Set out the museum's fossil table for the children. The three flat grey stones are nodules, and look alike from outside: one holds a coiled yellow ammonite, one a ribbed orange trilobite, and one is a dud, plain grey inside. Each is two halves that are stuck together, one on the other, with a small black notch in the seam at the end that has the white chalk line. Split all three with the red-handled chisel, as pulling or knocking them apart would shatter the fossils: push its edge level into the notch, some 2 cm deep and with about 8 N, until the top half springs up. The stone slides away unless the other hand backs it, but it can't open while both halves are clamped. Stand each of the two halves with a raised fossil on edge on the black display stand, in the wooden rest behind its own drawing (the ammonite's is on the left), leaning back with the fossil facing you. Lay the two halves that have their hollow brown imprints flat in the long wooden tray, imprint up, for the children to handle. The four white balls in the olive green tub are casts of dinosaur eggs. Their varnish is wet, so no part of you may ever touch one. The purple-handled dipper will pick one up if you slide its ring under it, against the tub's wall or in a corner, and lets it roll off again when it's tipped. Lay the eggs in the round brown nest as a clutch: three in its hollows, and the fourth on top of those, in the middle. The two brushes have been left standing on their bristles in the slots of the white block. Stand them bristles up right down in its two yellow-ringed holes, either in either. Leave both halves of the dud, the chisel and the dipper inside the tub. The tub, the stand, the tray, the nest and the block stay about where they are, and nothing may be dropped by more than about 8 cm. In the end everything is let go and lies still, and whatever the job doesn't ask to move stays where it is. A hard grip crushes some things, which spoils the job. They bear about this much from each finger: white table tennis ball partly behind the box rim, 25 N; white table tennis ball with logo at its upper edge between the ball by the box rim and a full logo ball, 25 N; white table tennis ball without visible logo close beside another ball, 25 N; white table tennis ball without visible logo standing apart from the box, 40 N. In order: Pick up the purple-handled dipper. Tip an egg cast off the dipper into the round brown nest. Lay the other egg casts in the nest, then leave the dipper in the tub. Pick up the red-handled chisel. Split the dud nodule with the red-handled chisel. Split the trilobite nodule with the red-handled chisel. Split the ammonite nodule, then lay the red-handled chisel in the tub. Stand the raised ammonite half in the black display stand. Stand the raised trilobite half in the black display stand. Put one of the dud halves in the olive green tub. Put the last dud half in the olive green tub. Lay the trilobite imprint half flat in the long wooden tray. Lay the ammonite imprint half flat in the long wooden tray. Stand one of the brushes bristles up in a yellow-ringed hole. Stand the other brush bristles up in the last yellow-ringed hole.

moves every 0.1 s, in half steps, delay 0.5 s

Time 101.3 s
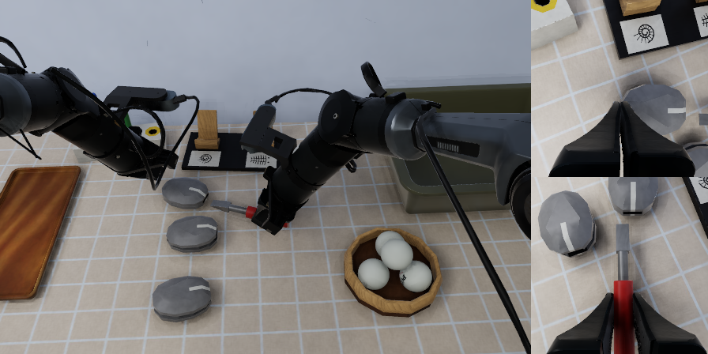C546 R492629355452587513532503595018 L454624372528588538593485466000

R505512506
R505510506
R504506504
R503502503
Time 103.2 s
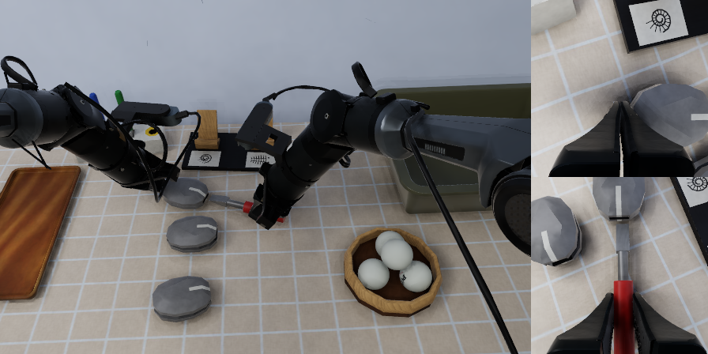C546 R491630359454587515534502594018 L454631373528589536593485466000

R489500494 L504504499
R490500493 L504504499
R492500494 L504502499
R492500494
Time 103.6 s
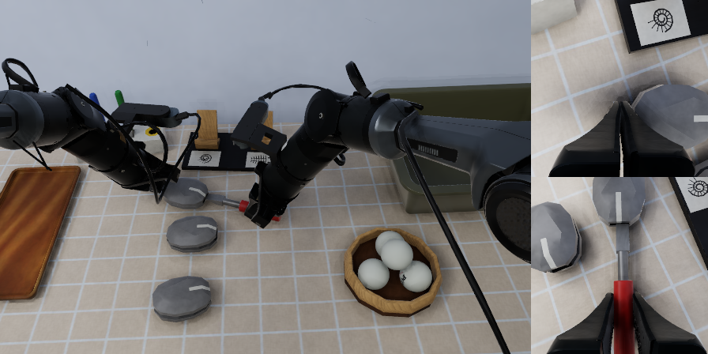C546 R490630359454587515534502594018 L453632373528589536593485466000

R493500495
R496500498
hold
hold
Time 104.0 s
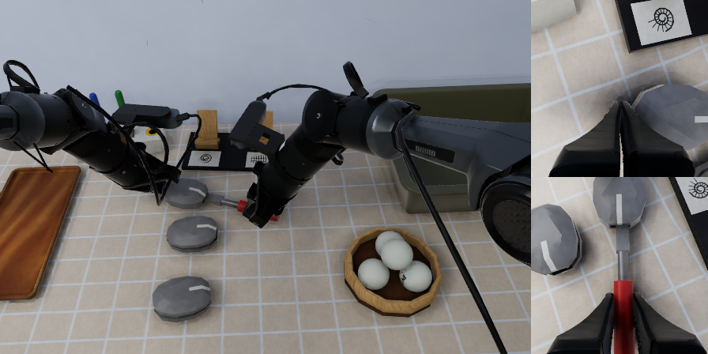C546 R489630359454587515534502594018 L454632373528589537593485467000

hold
L500510500
R500500500 L500520500
R491500502500502503490 L501518499
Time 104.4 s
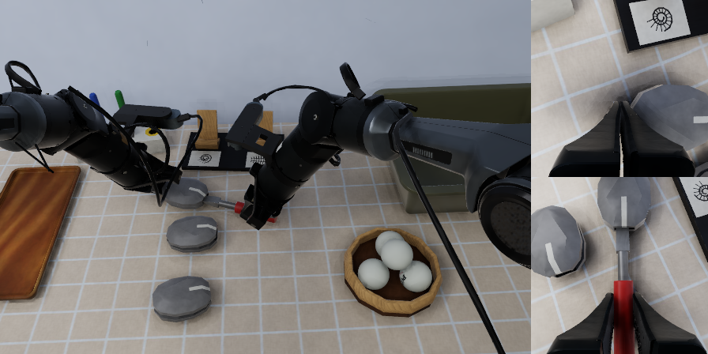C546 R488630358454587514533502594018 L454632373528589537593485467000

R484500506500502506490 L503514497
R477498508501502504490 L503514494
R474498507 L505514490
R473496509 L508514488496504498500
R471496507 L510512485493504498500
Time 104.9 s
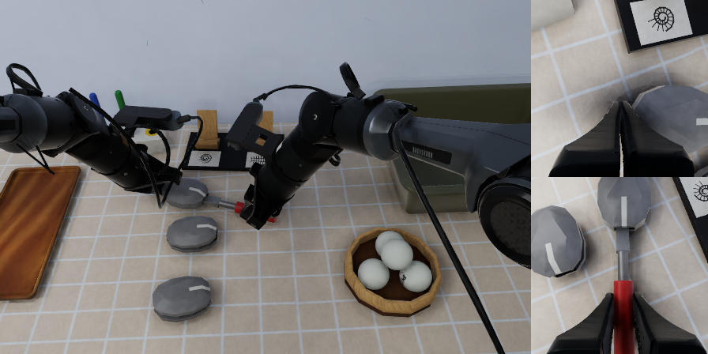C546 R488630359454587514533502594018 L454633373528588538593485467000

R470494506 L515512484493504498500
R469494502 L519512482492502497500
R470494500503500506490 L521512481492504497500
R470494497503500506490 L522512482492504497500
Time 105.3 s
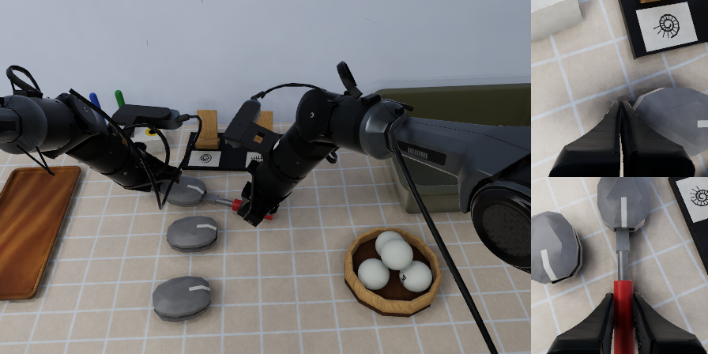C546 R487630360453587514534502594018 L453633375526588541594487467000

R470496497503500506490 L522510482493504498500
R470496497504500507490 L523512481492504497500
R472496496504500507490 L523512481492504497500
R472496496504500507490 L522510482493504498500
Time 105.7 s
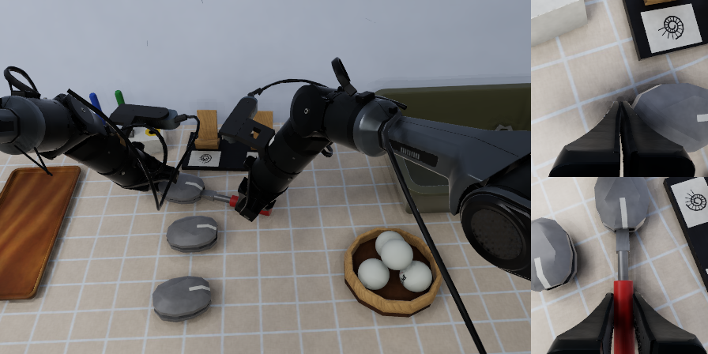C546 R486630362454588514534503594018 L452633375526587541594487467000

R482496495504502507490 L513500485493504498500
R490494493504502507490 L506490486493504498500
R490494493503500506490 L506490486493506498500
R489494494 L508492488494506500500
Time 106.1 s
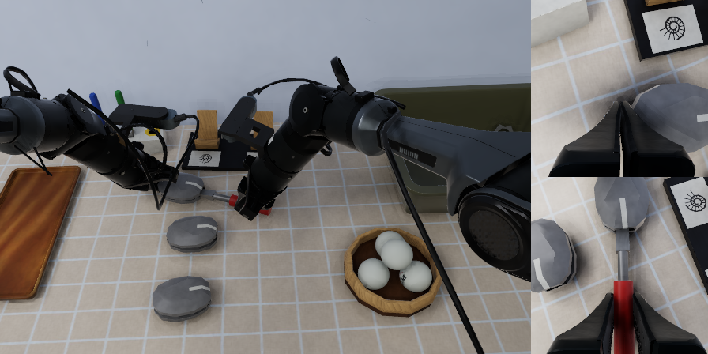C546 R486630362454588514534503594018 L452633375526587541594487468000

R489492494 L507492490496504498500
R489492494 L507492493
R489492494 L507492493
R489492494 L507492493
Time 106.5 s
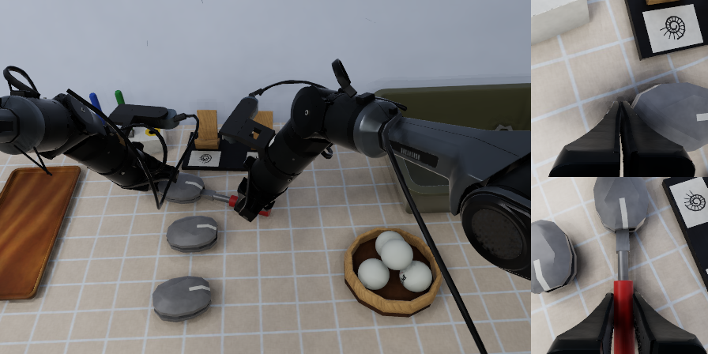C546 R486630361453587515536503593018 L452633374526588540594486468000

R489494494 L507492493
R490494495 L507492496
R492494497 L507492499
R493494498 L506494500
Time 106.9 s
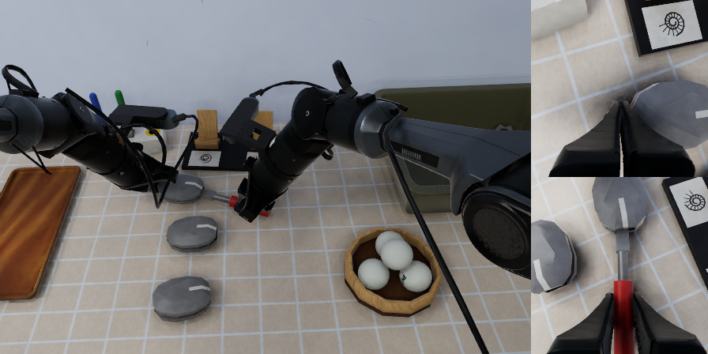C546 R486630361453587515535503593018 L452633374526588539594486468000

R494494500 L503494503
R503498503 L495494510
R503498503 L495494510
R503498503 L497494508
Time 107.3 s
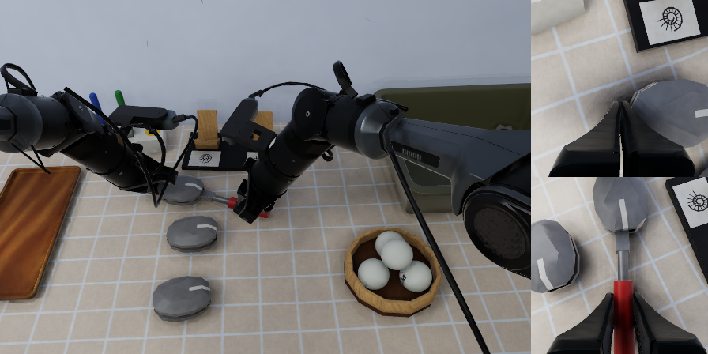C546 R486630361452587515535503594018 L452633373527589537593485467000

R503498503 L497494508
R503498503 L497494508
L497494508
L497496508
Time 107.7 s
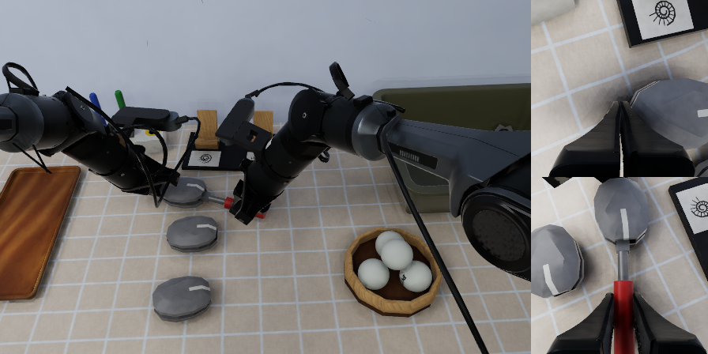C546 R484630360452586515534503594018 L453633372528589536593484466000

L497496506
L498496504
L498496504
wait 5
R524502494 L491482502
R546502485500502497490 L483466502
R555504479 L479438501
R563504485 L473420498
R558498492500504497490 L474412486510490510514
R554490496500506497490 L474410475521478516510
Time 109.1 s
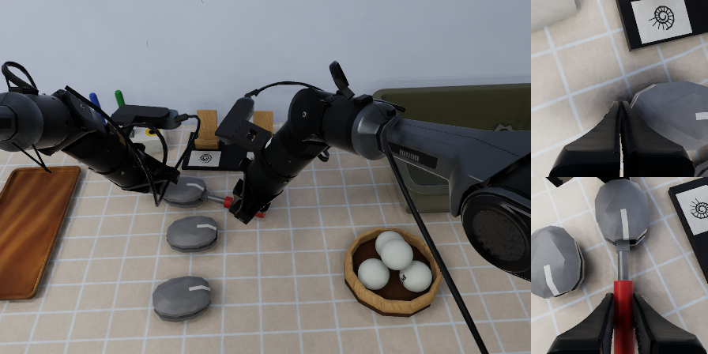C546 R484629360452586515534503594018 L454632373528589537593485466000

R568450503503522497490 L473416459536468518521
R586412510503538497490 L479424448549466515515
R615402521501554499490 L480428437556468505523
R639410532501564499490 L479430433561474495517
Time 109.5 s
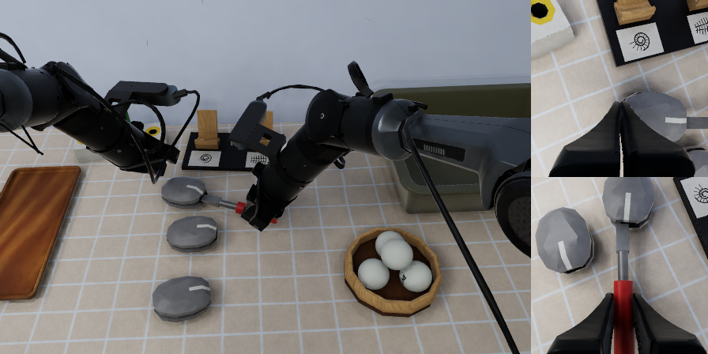C546 R491628356452586515534502594018 L455618373530587539592484465003

R661442536497568497490 L480430428562482481524
R670464536494570497490 L482430424562488473517
R675478537494572497490 L486430417558498460523
R675484537496572498490 L492432412556506451516
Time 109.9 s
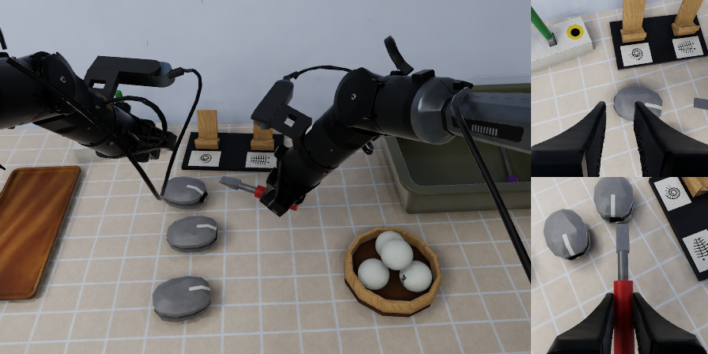C546 R500613357454585525547500588018 L455603364515577562598497479032

R677494538497572500490 L495438404546510444522
R677502538497570500490 L495444398541512441516
R678518539496568501490 L495458406530512445517
R677528538494566500490 L496468414523512451511
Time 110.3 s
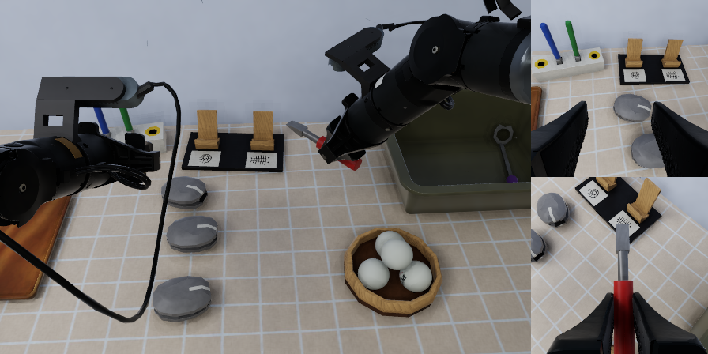C546 R524601363466585540577500564018 L453591350517550585599490486063

R673542536494562500490 L497482438514510465508
R668554538494558500490 L499490455508508476500
R642574532496548498490 L498498474502506487500
R615588527496538498490 L498504486500504494500
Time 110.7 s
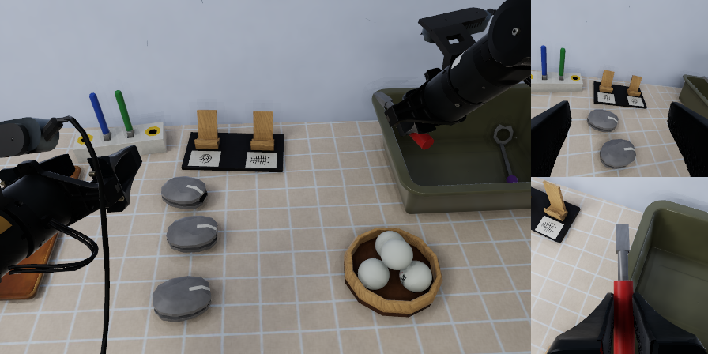C546 R551598370483585550595502530018 L452581334532519593590464477089

R576606517496522498490 L498508491
R548618510496512498490 L497510494
R528614501497506497490 L496510496
R519608494 L496510496
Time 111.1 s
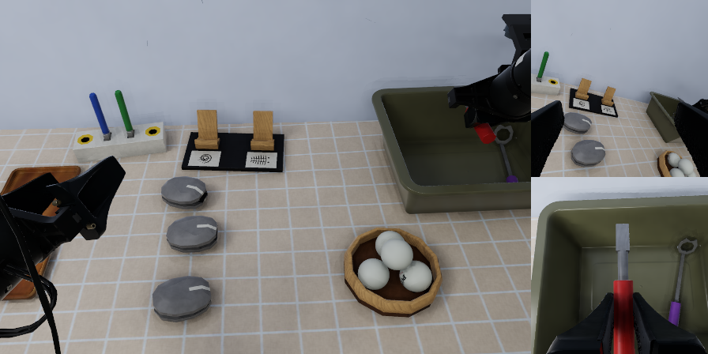C546 R576603376498586551600503497018 L452577326538507592582451470097

R516584491 L499510496
R514562492 L499508499
R513540491 L500506500
R512530489 L499504501
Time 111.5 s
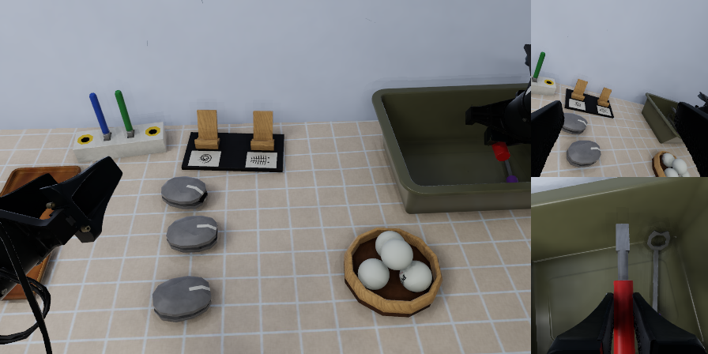C546 R584618380503586551599504488018 L452576326539506592581450469097

R512526486 L500504500
R512526486
R512528486
R512528486
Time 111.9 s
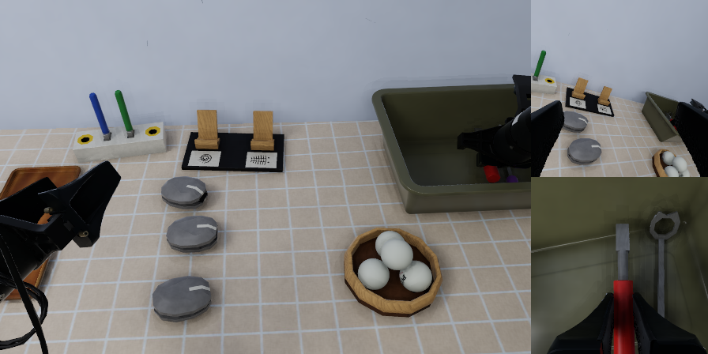C546 R585626380504586551599503487018 L452577325539506592581450469097

R510522488
R509514492
R507506496
R504500499
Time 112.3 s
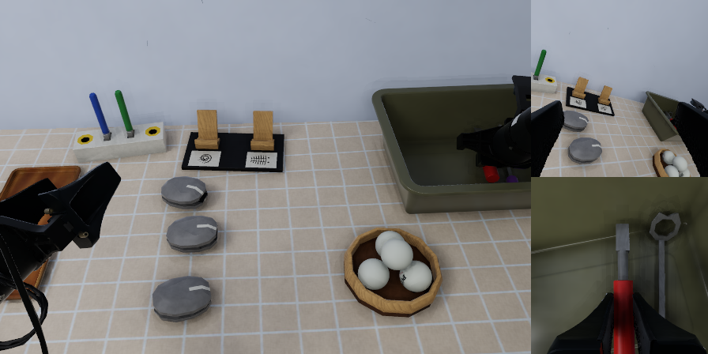C546 R585627380504586551599503487018 L451577325539507592581450469097

hold
hold
hold
R500500500500500500515
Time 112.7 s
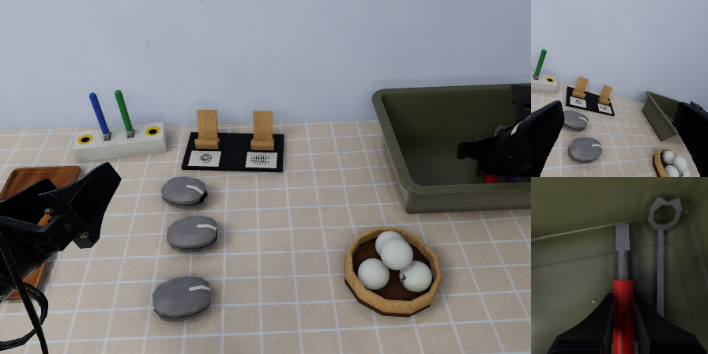C546 R586630379505587549599502487018 L451577325539507592581450469097

R500500500500500500515
R500500500500500500511
hold
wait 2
R500450497
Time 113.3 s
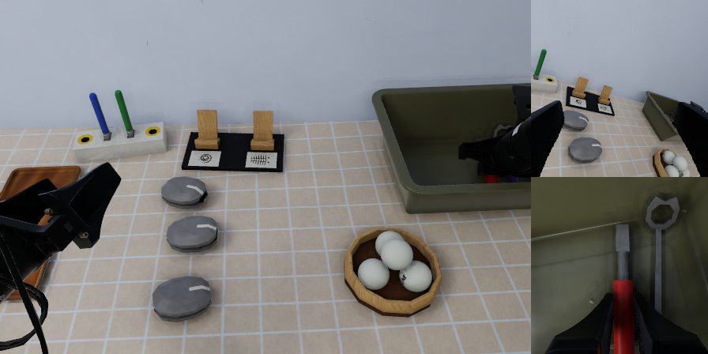C546 R586630379505587550599502487030 L451577325539507592581450469097

R500400497
R500378497
R499380499
R497416497
R497448494
R445462488498478504500
